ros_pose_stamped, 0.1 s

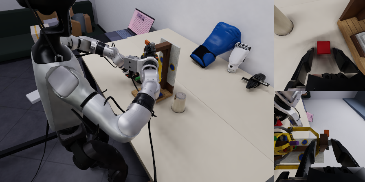R 325 -19 255, 47 88 0, 0 0 100, 39. L 369 120 11, 62 -18 -77, -26 -97 1, 51. Camera -11 -546 585, 36 67 -65, 88 -48 -1
right_pose: {position: {x: 0.3253, y: -0.0191, z: 0.2548}, orientation: {x: 0.172, y: 0.685, z: 0.687, w: 0.170}}
right_gripper: {position: 0.0387}
left_pose: {position: {x: 0.3688, y: 0.1196, z: 0.0115}, orientation: {x: 0.932, y: -0.120, z: 0.338, w: 0.051}}
left_gripper: {position: 0.0506}

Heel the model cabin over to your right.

right_pose: {position: {x: 0.3262, y: -0.0170, z: 0.2536}, orientation: {x: 0.172, y: 0.686, z: 0.686, w: 0.170}}
right_gripper: {position: 0.0000}
left_pose: {position: {x: 0.3700, y: 0.1210, z: 0.0125}, orientation: {x: 0.931, y: -0.123, z: 0.340, w: 0.050}}
left_gripper: {position: 0.0512}
